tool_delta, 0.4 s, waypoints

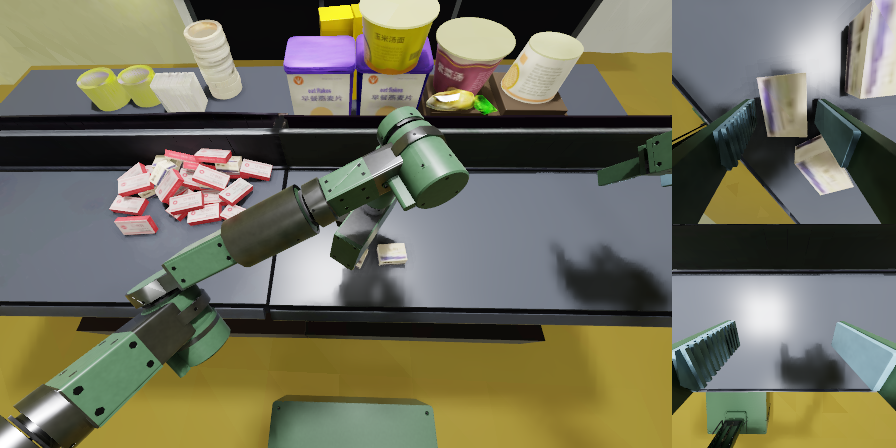R 448 329 248, 1 93 37, 100 0 -3, 86. L 29 491 196, -13 99 -10, 53 15 84, 55. Base. Head 14 41. Camera 520, -2 89 46, 100 2 0

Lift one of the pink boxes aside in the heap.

R500500500500500500500 L503496470500501500499 B500500500 E499500
